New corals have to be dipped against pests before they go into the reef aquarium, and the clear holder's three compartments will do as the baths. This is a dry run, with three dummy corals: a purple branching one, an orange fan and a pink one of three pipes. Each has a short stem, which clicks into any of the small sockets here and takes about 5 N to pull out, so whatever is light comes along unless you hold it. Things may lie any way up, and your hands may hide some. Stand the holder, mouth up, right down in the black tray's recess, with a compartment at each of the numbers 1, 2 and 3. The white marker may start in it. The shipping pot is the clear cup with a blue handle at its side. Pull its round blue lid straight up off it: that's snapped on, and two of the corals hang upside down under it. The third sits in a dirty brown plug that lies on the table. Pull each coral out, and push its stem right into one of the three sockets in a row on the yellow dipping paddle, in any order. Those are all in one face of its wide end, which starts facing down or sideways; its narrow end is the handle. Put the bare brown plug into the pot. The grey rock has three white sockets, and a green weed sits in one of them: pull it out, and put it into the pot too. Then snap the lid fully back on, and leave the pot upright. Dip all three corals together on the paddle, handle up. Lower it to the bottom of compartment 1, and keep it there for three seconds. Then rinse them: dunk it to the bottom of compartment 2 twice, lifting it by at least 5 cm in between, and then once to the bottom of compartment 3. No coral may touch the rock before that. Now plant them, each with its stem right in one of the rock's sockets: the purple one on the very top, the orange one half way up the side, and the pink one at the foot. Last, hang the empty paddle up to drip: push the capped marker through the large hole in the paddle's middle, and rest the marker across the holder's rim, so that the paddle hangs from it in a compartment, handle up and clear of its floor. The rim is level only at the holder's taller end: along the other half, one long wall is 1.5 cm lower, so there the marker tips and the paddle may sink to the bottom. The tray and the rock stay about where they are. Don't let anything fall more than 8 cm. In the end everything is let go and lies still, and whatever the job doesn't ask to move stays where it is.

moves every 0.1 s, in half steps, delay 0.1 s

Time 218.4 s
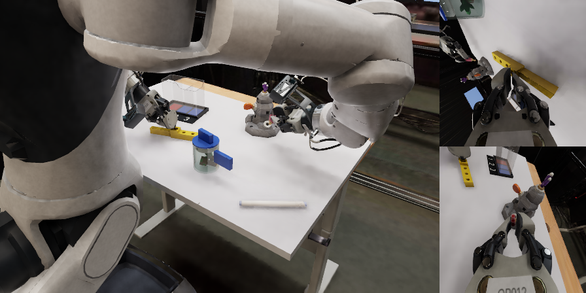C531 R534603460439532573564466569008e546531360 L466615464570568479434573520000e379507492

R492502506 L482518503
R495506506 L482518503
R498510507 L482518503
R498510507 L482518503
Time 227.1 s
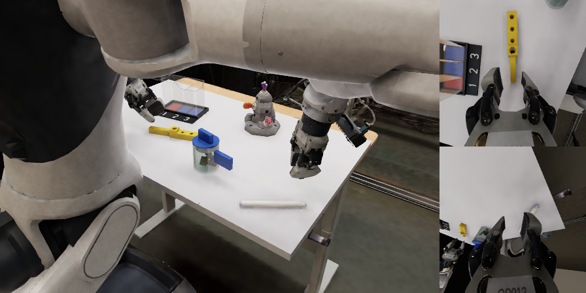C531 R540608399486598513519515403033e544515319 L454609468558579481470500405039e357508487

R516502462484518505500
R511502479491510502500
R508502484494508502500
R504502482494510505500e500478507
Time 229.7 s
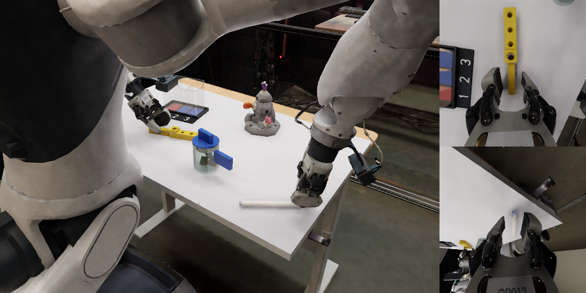C531 R541619389479598500497500400034e547497336 L458617466558579481469500405039e364513489

R499510498 L506508501
R500504500502502499466e500490513 L503504500499498498461
R500500500502502499466e499488511 L501502502500498500461
R499500496499500498478 L500502500500498500474
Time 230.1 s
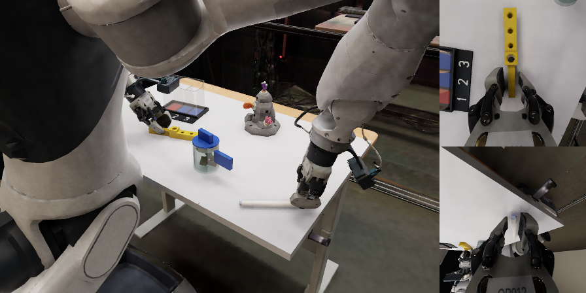C531 R541620389480598501496500400017e547497338 L459618465558579481470500405021e366514490

R497500500498500501488 L501502502500500500487
R497500500498500501488 L500502500500500500487
R500500500500500500488 L500500500500500500487
hold
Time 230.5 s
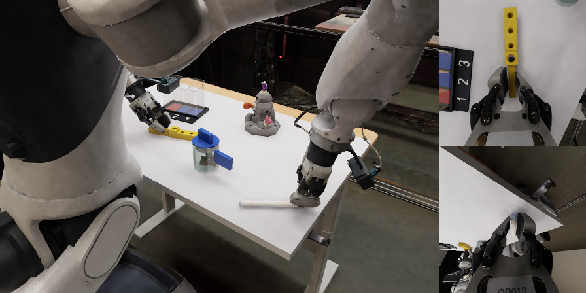C531 R540620388480598500496500400012e547496339 L459618466559579482470500405014e365513490

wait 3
R497458512503498500490 L501462502506504498490
R495418526506498501490 L504422505510508497490
R496424554511496501490 L512432509516514495490
R494450565512494503490e492468526 L515462509518516494490
R494464568511494501490e495472542 L509482508519516495490
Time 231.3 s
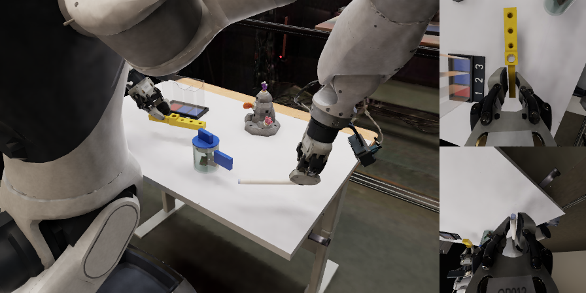C531 R540609393479598504498503400012e545491336 L460608467559579484465507406014e362509489

R499478541507496500490 L505490504510510497490
R496480541508496501490 L505488504510510497490
R494472555510496503490 L506486508518514497490
R495466569511494501490e494482535 L509484508519516495490e493498498
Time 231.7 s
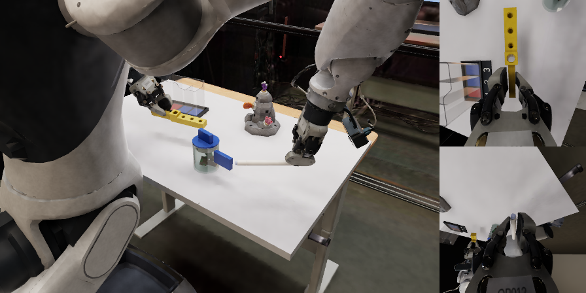C531 R538603405477597510501511401012e544487342 L461605468559579487456519412014e362507489

R497478545507496500490e495484529 L505490504510510497490e493504498
R497480542507496500490 L506488505510508497490
R496474556511496501490 L506486508516512495490
R494466570514494502490 L509482508519516495490
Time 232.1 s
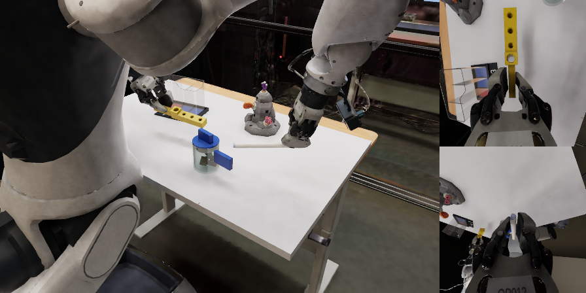C531 R537598416476596516504518402012e544485347 L462603469560579490449529419014e361506489

R494478545508496501490 L504490505512510499490
R494480545508496501490 L506488505510510497490
R491476557510494503490 L506486505516514495490
R489468571514494502490 L509484508519516495490
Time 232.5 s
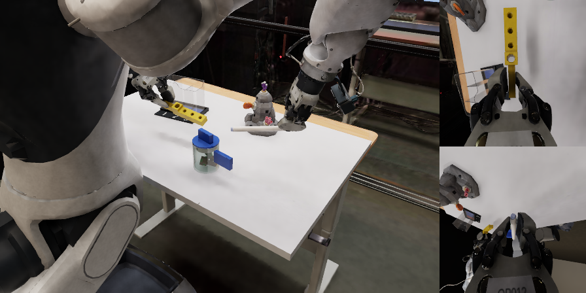C531 R536593426474594522507525403012e543484351 L464600471562578493443538427014e361505489

R493480546510496503490 L504490505512510499490
R491484545510496503490 L505490506512510499490
R490482559511494501490 L506486505516514495490
R483476573515492503490 L508484507519516495490
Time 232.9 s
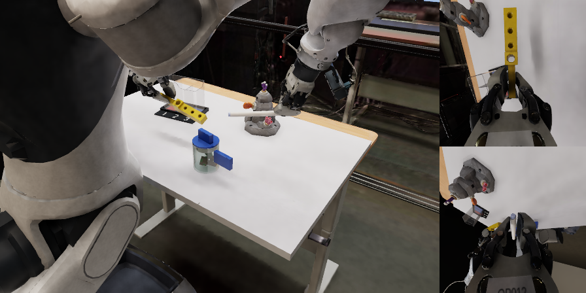C531 R535589437472592529510532406012e543484355 L465597472563578496438547437014e361503489

R490486546510496503490 L504490505510510497490
R489488544510496503490 L505490506512510499490
R482486559514494502490 L506486508518514497490
R478482573517492502490e504524528 L509482508519516495490
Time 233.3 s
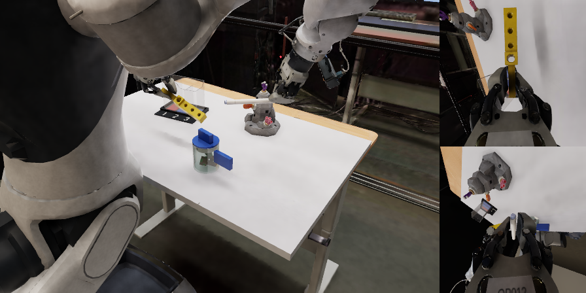C531 R532585448469588535513541410012e543486360 L466595474565576499434555448014e361502489

R487490545510494503490e505522516 L505490504510510497490
R485490547511496504490 L504490505510510497490e493502498
R481488560515494503490 L505488506516514498490
R475486572517492502490 L509482508519514495490
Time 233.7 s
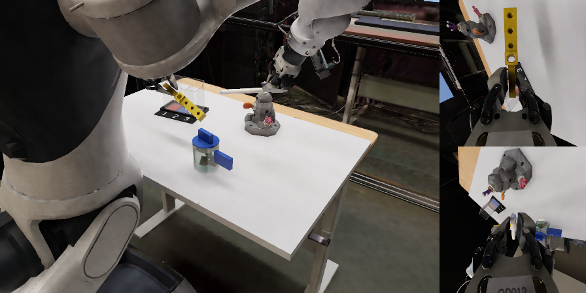C531 R529583459466584542516549415012e543489365 L467593475566575501431561461014e361501489

R484492545510496503490 L508486504512510496490
R484492545510494503490 L505490504510510497490
R481490560515492503490 L506488508515514496490
R475486572517492502490e497532535 L507484510519516495490
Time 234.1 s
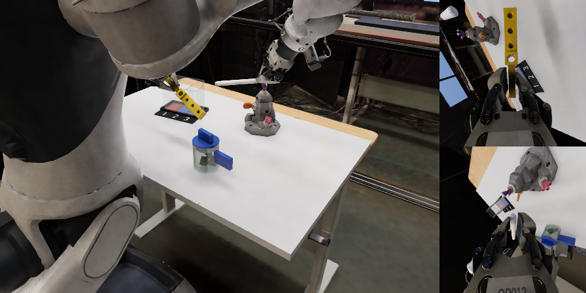C531 R526580471463579548519557421012e542492371 L469590476568573502430566474014e361500489

R486494544510496503490e500526520 L505490506512510499490
R483492546511496504490 L504490505510510497490
R481488560515494503490 L506486508516514495490
R475486572518492504490 L507484510519514495490
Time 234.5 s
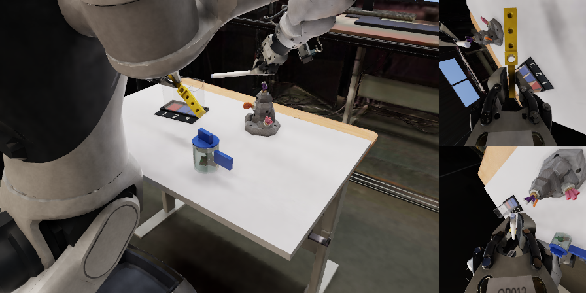C531 R522578482460574554522565427012e541496377 L470587478570571504430570487014e361499489

R485492547511494501490 L504490505512508499490
R486494544510494503490 L504490505512510499490
R482488559514494502490 L506486505515514496490
R475488572517492502490 L508484507518516497490
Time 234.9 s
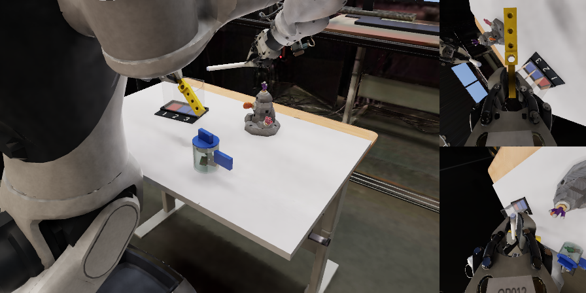C531 R519576493456568559524572435012e538500383 L471585479572569505431572501014e360498489

R483494546510496503490e488534527 L505490506512510499490
R495500516e499522506 L506486508516514495490e493502498
L510480513525520493490e490502497
L509476515528522494490
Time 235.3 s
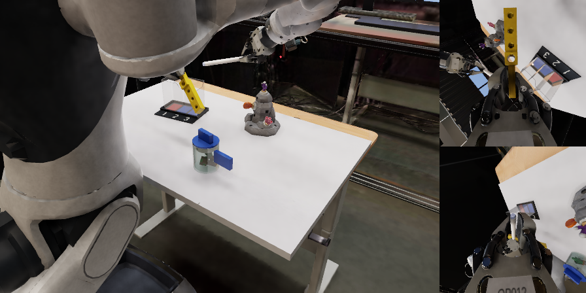C531 R516575500453564561525576440012e536505388 L472582480575566505434573518014e360497488

L512474516528524494490
L512474516528522494490
L511476517528522494490
L511476514528524494490
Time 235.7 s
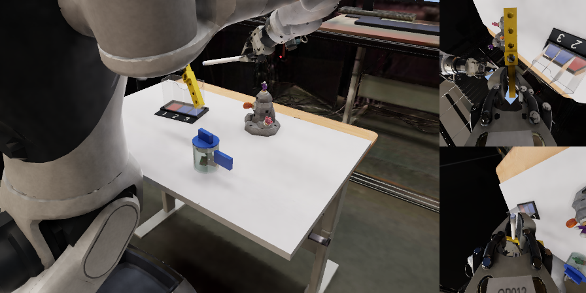C531 R516574500453564562524576440012e536505388 L475576483579561505443570544014e359495488

L512476519531524494490
L511478517528520494490
L508482514522518496490
L507486510518514497490
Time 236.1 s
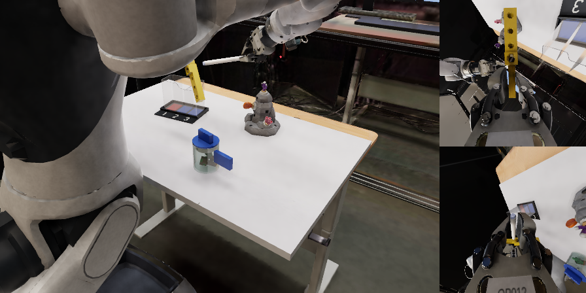C531 R516574500453564562524576440012e536505388 L477572486583556504455561565014e359493487

L505490509509508498490
L504492505509508498490
L503492508512508499490
L505490506513510497490
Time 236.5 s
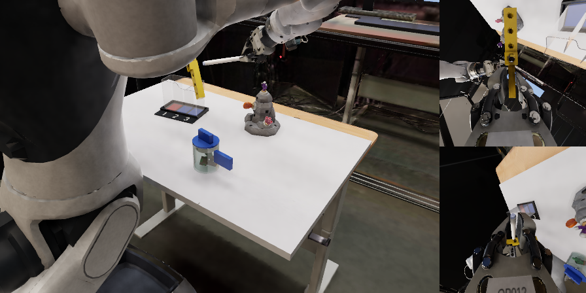C531 R516575500454564562524576440012e536505388 L478569487584555502461556573014e359492487

L506490508513510497490
L505492506510508497490e497504500
L501496504504504499490e494506499
hold
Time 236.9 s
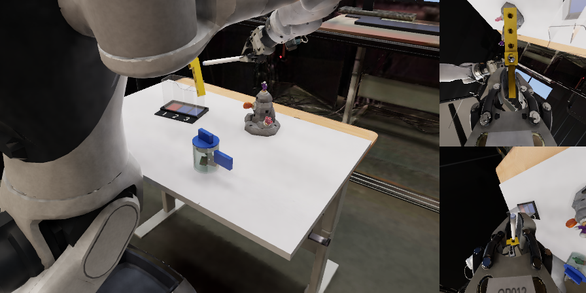C531 R516575500454564562524576440012e536505388 L479568488585553501467551580014e359492487

hold
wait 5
R496498498
R490496497
R488496497500498500490
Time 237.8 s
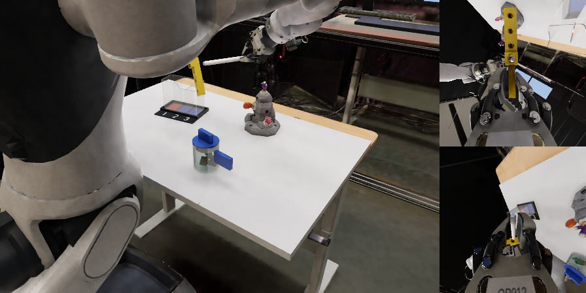C531 R516575500454564562524576440012e536505388 L479568488585553501467551580014e358492487

R486492498
R486492498
R488494497500498500490
R486496495
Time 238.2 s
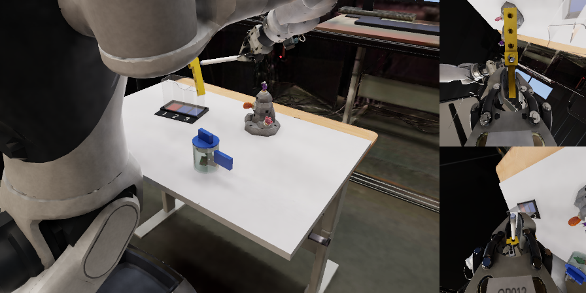C531 R514574499454564561525576440012e536504388 L479568488585553501467551580014e358492487

R486496495
R486496495
R488498497
R488500497
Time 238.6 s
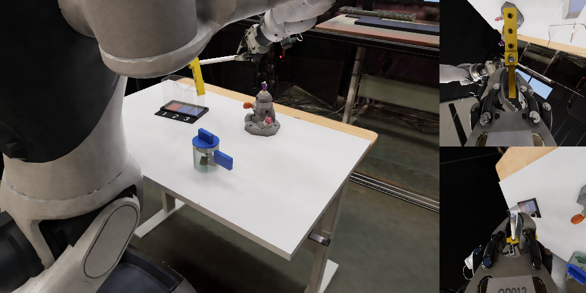C531 R512573499454564561525576440012e537503387 L479568488585553501467551580014e358492487

R489498496
R492498493
R492496496
R496496501
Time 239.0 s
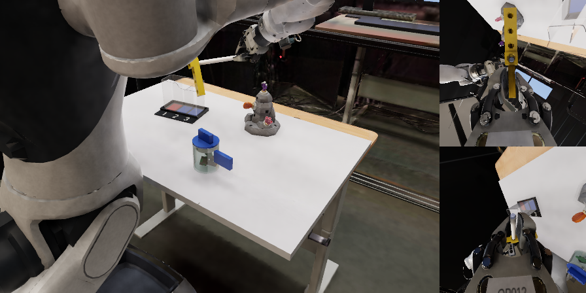C531 R511574498454564561525576440012e537503386 L479568488585553501467551580014e358492487

R493498500
R489500499
R485500497
R484498495
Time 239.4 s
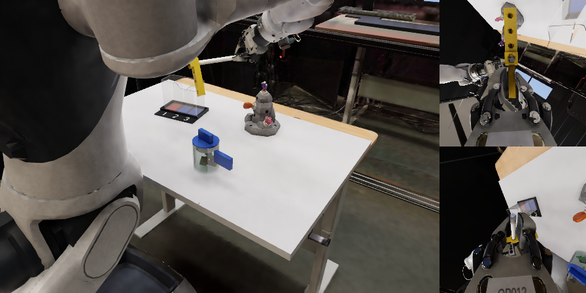C531 R511574498454564561525576440012e537503386 L479568488585553501467551580014e358492487

R485498494
R482498493
R482498493
R484498495
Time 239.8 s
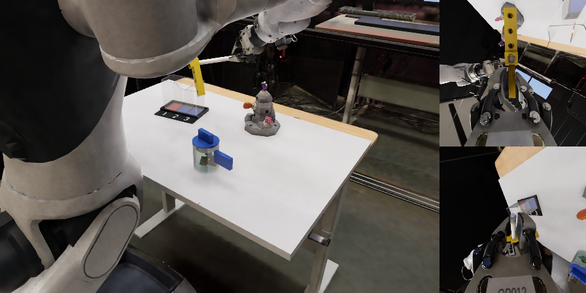C531 R508574497454564561525576440012e537502385 L479568488585553501467551580014e358492487

R485498494
R485498494
R482498493
R482498493
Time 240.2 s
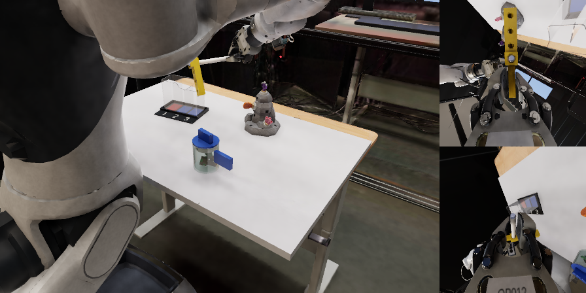C531 R506573496454564561525576440012e538502385 L479568488585553501467551580014e358492487

R482498493
R485498494
R485498494e505506494
R485498494e505508494
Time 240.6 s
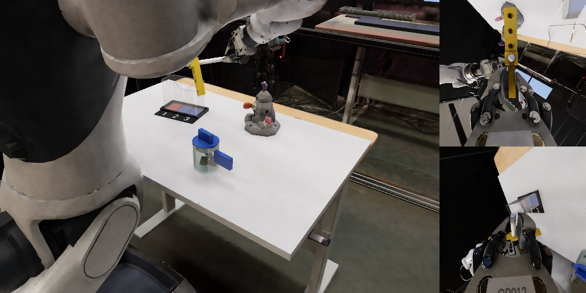C531 R503573495454564561525576440012e538501384 L479568488585553501467551580014e358492487

R482500493
R481500495
R482500493
R482498493
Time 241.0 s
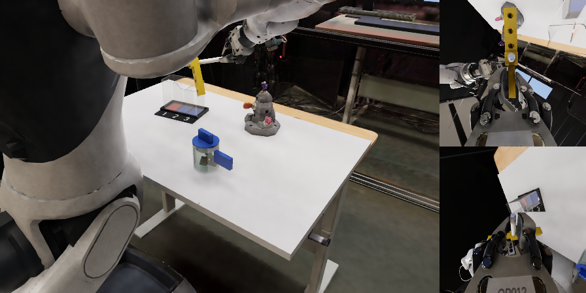C531 R501573494454564561525576440012e539502383 L479568488585553501467551580014e358492487

R482498493
R484498495
R485498494
R484498492
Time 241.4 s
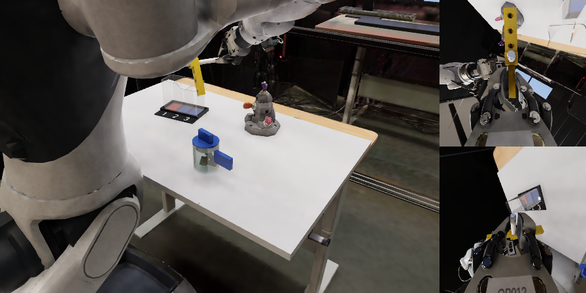C531 R498574493454564561525576440012e539502382 L479568488585553501467551580014e358492487

R484498492
R484498495
R484498495
R482498493
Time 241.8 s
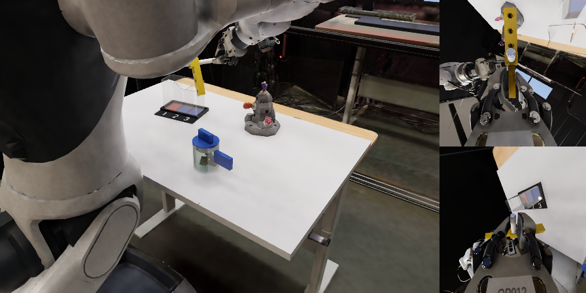C531 R496574492454564561525576440012e539501382 L479568488585553501467551580014e358492487

R484498492
R485498494
R484498495
R482498493
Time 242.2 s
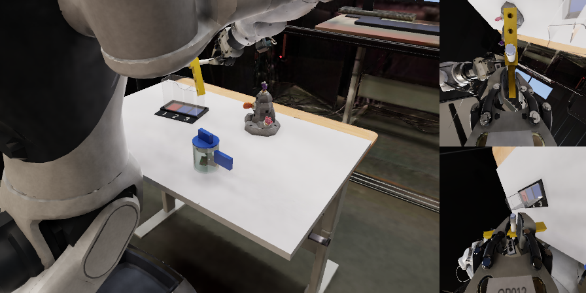C531 R494574491454564561525576440012e539501381 L479568488585553501467551580014e358492487

R489498496
R493498498
R497498500
R497498500
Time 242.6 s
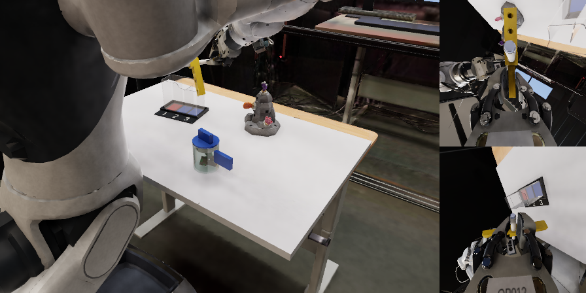C531 R492574490453564561525576440012e540501381 L479568488585553501467551580014e358492487

R497498500
R497498500
R497498500
R497498500
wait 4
R500500500500500500523
R500500500500500500523
R500500500500500500518
hold
hold
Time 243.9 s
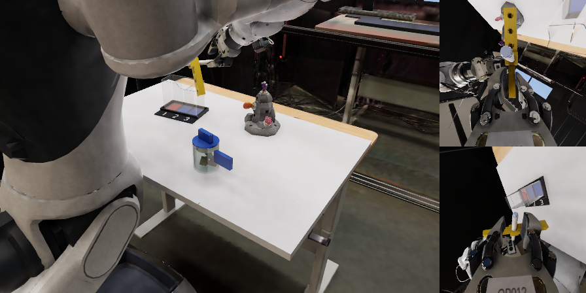C531 R492573490453564561525576440033e540501381 L479568488585553501467551580014e358492487

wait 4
R504496495
R505490491
R520474477
R529464462
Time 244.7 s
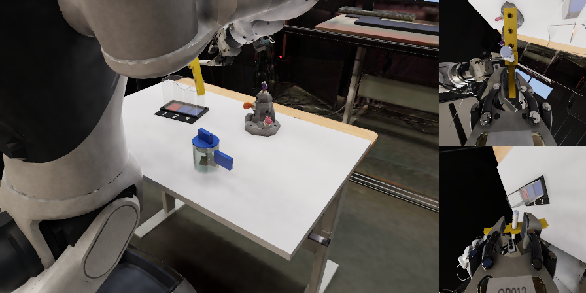C531 R493572489453564561525576440033e540500380 L479568488585553501467551580014e358492487

R524474476 L491486525505492504490
R508492491 L481470550509484508490
L478458560512482509490
L478458560515478509490
